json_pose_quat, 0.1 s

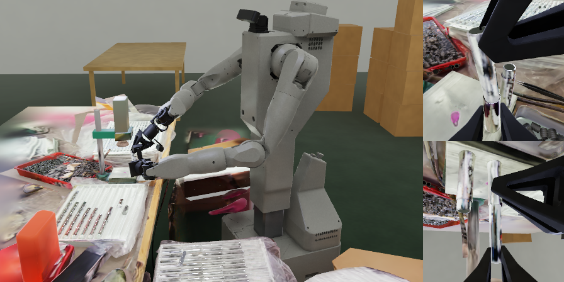R 680 -62 131, 74 6 -67, -8 100 1, 10. L 682 -52 60, 16 -95 -25, -98 -17 2, 16. Camera 950 1770 840, -31 -89 -34, -94 33 0
{"right": {"position": [0.680, -0.062, 0.131], "rotation": [0.405, -0.033, 0.914, 0.019], "gripper": 0.010}, "left": {"position": [0.682, -0.052, 0.060], "rotation": [0.401, 0.610, -0.504, 0.462], "gripper": 0.016}}

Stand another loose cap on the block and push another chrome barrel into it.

{"right": {"position": [0.680, -0.063, 0.130], "rotation": [0.400, -0.034, 0.916, 0.017], "gripper": 0.005}, "left": {"rotation": [0.401, 0.611, -0.503, 0.461], "gripper": 0.011}}
